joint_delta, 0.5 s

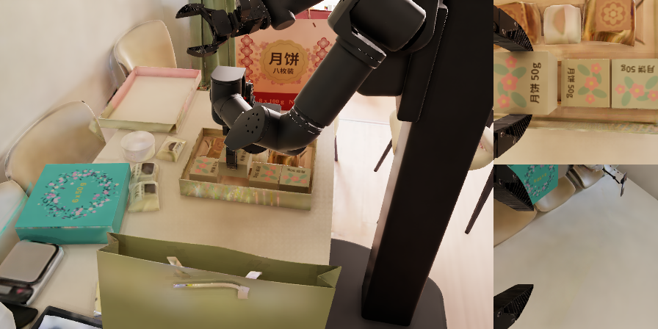R joints -16 -65 42 -108 -14 -14 -12, 530 -175 406, 82 58 1, 44 -63 65, 105. L joints -36 15 -64 -81 -60 -34 -83, 329 -14 96, 0 0 -100, -1 100 0, 86. Camera 81 1059 966, 15 -76 -63, -98 -19 0

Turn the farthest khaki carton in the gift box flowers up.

L481499462527502516536495
